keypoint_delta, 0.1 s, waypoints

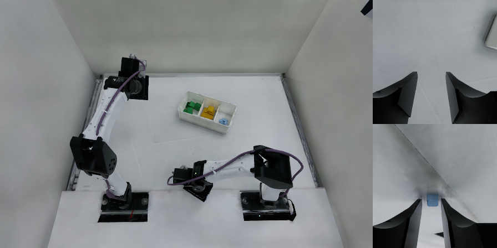R 78 947 205, 0 100 0, 54 0 84, 27. L -210 725 589, 1 77 64, 100 5 -7, 44. Camera 963, 0 86 52, 100 0 0

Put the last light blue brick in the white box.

R508495508513501524484501478 L501501499504500500495498501
